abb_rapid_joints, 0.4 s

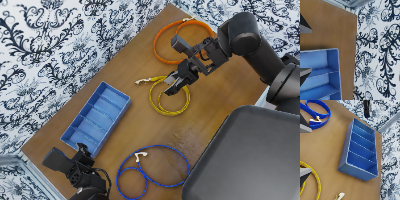R joints 15 -33 -24 -141 -69 89 14, 284 -181 199, 29 70 -66, 53 -69 -50, 60. L joints 10 5 6 -143 27 84 24, 395 238 144, 69 6 -72, 7 -100 -1, 60. Camera 176 51 840, 19 -22 -96, -76 -65 0
T_ROB_R: MoveAbsJ [15.1,-32.5,-23.6,-140.7,-69.0,88.6,13.9], vmax, fine, tool0;
T_ROB_R: g_MoveTo 59.8;
T_ROB_L: MoveAbsJ [9.9,4.6,5.7,-142.7,27.4,84.1,23.8], vmax, fine, tool0;
T_ROB_L: g_MoveTo 59.5;

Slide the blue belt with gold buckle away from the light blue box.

T_ROB_R: MoveAbsJ [1.8,-36.6,4.4,-128.5,-100.9,87.0,-26.2], vmax, fine, tool0;
T_ROB_R: g_MoveTo 49.7;
T_ROB_L: MoveAbsJ [5.0,2.9,6.4,-133.3,35.3,82.6,34.9], vmax, fine, tool0;
T_ROB_L: g_MoveTo 40.0;
